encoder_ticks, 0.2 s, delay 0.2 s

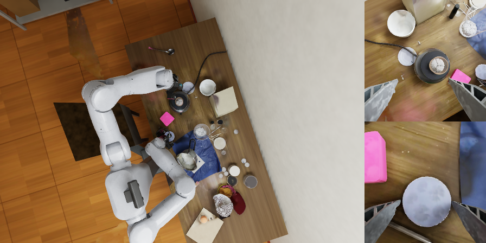R joints -21 -106 -35 -89 143 -16 -66, 219 179 12, 32 11 -94, 32 -95 0, 82. L joints 104 40 -68 -100 -92 28 -31, 361 434 244, 23 -12 -97, -45 -89 0, 81. Camera 324 181 1450, 2 5 -100, 95 -31 0
1813,840,1655,1031,3679,1871,1292,82,3231,2504,1277,912,996,2368,1691,81

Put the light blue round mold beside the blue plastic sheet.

1899,875,1761,935,3752,1905,1220,82,3231,2504,1277,912,996,2368,1691,82
